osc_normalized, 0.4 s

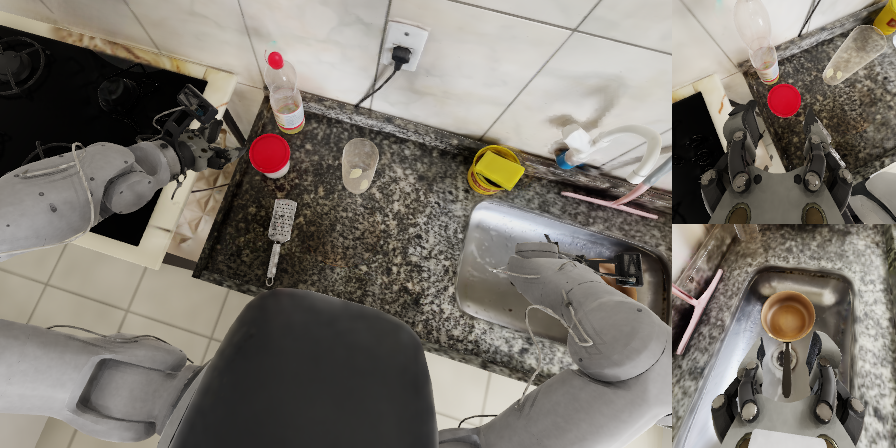R 424 -574 108, 19 -84 -51, -98 -21 -1, 60. L 451 314 260, 71 -34 -62, -43 -90 0, 59. Camera 187 -3 943, 22 7 -97, 29 -96 0

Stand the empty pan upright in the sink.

done
